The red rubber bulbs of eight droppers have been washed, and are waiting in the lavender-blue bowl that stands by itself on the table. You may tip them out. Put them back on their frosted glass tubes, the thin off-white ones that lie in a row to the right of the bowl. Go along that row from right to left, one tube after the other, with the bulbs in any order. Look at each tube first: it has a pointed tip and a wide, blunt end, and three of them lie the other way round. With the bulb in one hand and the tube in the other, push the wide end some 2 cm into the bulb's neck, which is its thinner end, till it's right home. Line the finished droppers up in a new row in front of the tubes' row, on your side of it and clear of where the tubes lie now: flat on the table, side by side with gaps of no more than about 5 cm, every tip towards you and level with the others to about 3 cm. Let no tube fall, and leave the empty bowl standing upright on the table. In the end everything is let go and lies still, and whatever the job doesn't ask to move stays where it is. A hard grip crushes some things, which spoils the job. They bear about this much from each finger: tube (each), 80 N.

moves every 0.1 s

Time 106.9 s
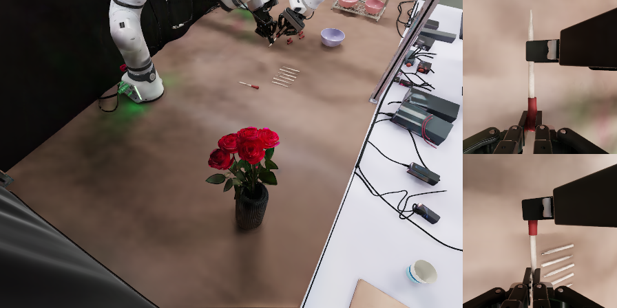C556 R554689554546584472573446457005e448569509 L563689571452585523427447542012e584587667

R503501505 L484503473
R503500506 L484503474499499503490
R504500507 L485503475499499503490
R504500507 L485502477499498503490
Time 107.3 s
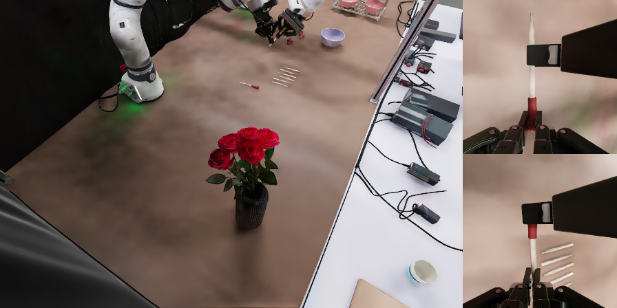C556 R554689553546584472572446457005e448568509 L563689569452585524427447542012e584588665

R504501507 L486502479499498503490
R504501506 L488502482499498503490
R504502506 L489502483499498503490
R504502505 L490502484499498503490
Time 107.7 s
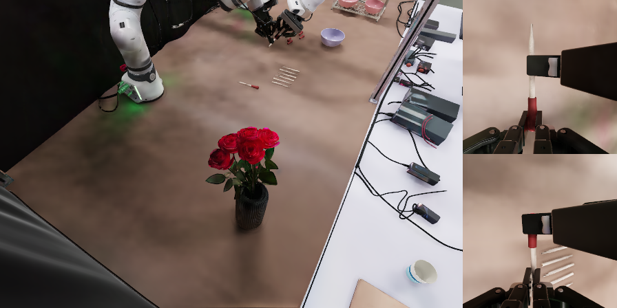C556 R554689553546584472573446457005e448568509 L561690567452584523427447542012e583589664

R504501505 L492502487499498503490
R505500506 L494501489
R505500506 L495500490
R506500506 L496500491
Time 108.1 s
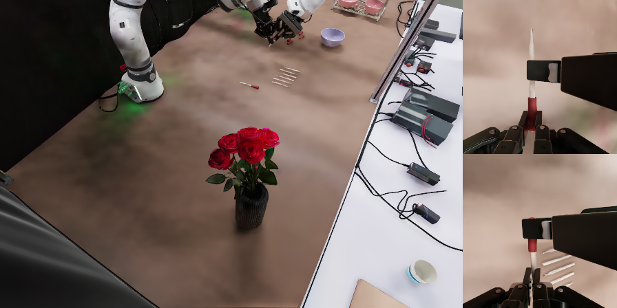C556 R554690553546584472573446457005e448568509 L560690566451584523427446542012e583590663

R506500506 L496500492
R505500506 L496500492
R505500507 L496500493
R505500507 L496500493
R505500507 L497500495500499502524
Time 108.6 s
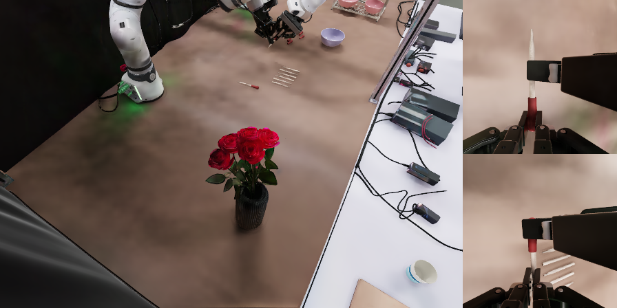C556 R554690553546584472573446457005e448568509 L560690566451584523427446542012e583591663

R505500507 L499499497500499502524
R505500507 L506498508499499502524
R504501504 L515497522500499501513
R501503498501503500495 L525496537
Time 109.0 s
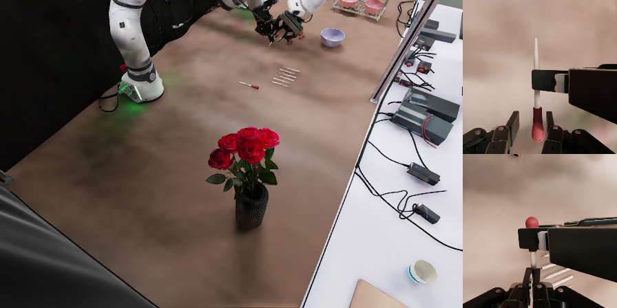C556 R555688555547584474572446457005e447568509 L561690566451584523427446542036e584590664

R498505493503505500495 L532494551
R488506480510516501495 L539493566497501498500
R479505469517526502495 L543492576495503495500
R466505451524539503495 L544494583493504490500
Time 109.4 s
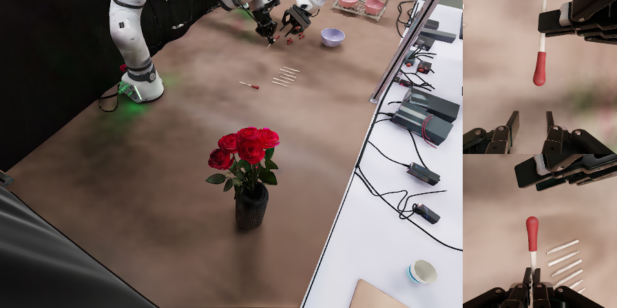C556 R553691553542588476565453440005e447568507 L573689579451585521427447543036e587583674

R455502437529548504495 L543496588492506486500
R445501429529555505495 L543499592491507483500
R439502426528559506495 L544501596490508480500
R435509428524561508495 L546508599491508478500
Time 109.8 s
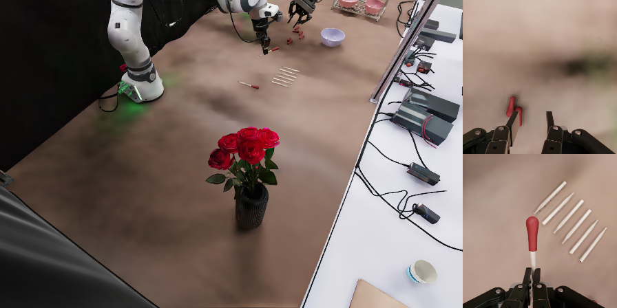C556 R543694534524596486521481404005e443563499 L586688598464593512423463553036e581568691

R433517431522562510495 L548514602492508477500
R439525441517556510495 L548521603493508477500
R446531449513550510495 L549525603494508477500
R459534465508536507495 L545527595496507478500
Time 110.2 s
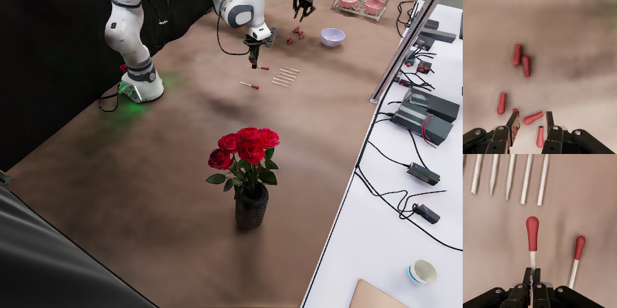C556 R529702516507600495468498405005e439560493 L599693620483598502423485562036e565556701

R470534477505524505495 L541527587497505480500
R480532489503514502495 L530524568499504484500
R487531496502508501495 L523520553500503488500
R490526498501505501495 L516514537501502492500
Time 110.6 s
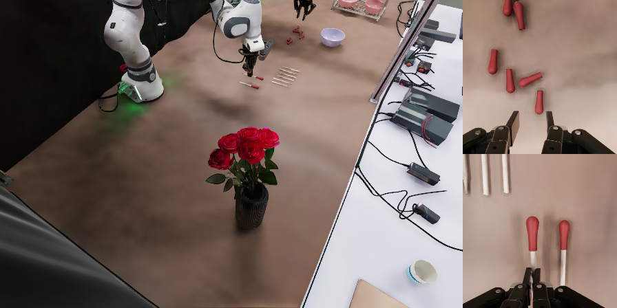C556 R524710513504600498454500411005e442562491 L606700635496600499424498564036e557553702

R492521498500503501495 L513508528502502494500
R493514497 L510504522502502496500
R495509497 L508503519502501496500
R496506497 L508503519502501497500
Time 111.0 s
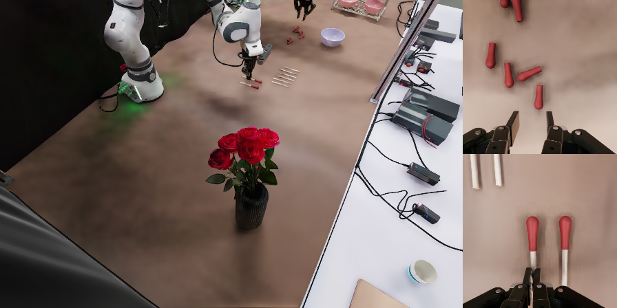C556 R523714513503600499453501412005e445563491 L607701637498600499424499565036e557553702

R496505497 L508503519502501497500
R496505497499501500516 L507503518502501497500
R496505497499501500516 L505501514502501497500
R496504496499501500516 L503499509
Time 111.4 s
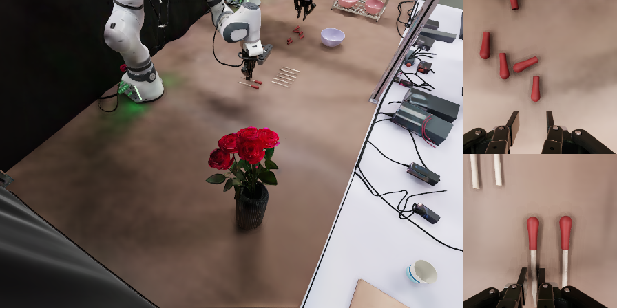C556 R523714513504600499453501412018e445563491 L609702640499600500424500565036e557553702

R496504496499501500505 L502498505
R496504496 L502497502
R496504497 L501498500
R496503498
